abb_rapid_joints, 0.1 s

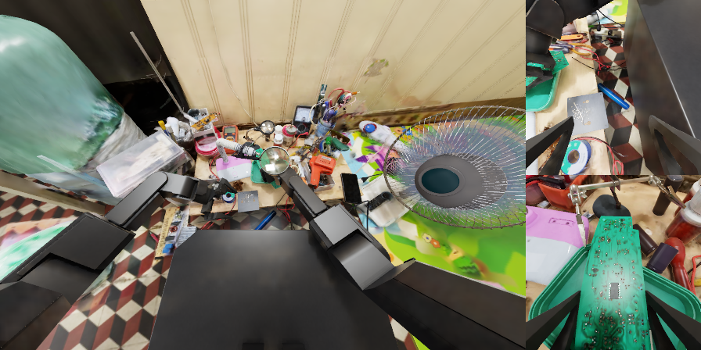R joints -16 1 31 -65 -9 1 31, 600 -1 45, 65 35 -67, 48 -88 1, 72. L joints 11 -38 -30 91 21 -70 -21, 390 138 131, -7 -76 -65, -100 8 1, 92. Torso joints 327. Base. Camera 217 23 646, 50 0 -87, 0 -100 0
T_ROB_R: MoveAbsJ [-16.2,1.0,30.7,-64.8,-8.6,1.0,30.5], vmax, fine, tool0;
T_ROB_R: g_MoveTo 72.5;
T_ROB_L: MoveAbsJ [11.5,-38.2,-29.8,90.6,21.2,-70.0,-21.5], vmax, fine, tool0;
T_ROB_L: g_MoveTo 92.1;
Set_torso [327.3];
Set_base [0.0,0.0,0.0];

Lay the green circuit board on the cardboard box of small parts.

T_ROB_R: MoveAbsJ [-16.0,3.5,30.3,-66.6,-10.3,3.9,31.0], vmax, fine, tool0;
T_ROB_R: g_MoveTo 60.8;
T_ROB_L: g_MoveTo 91.9;
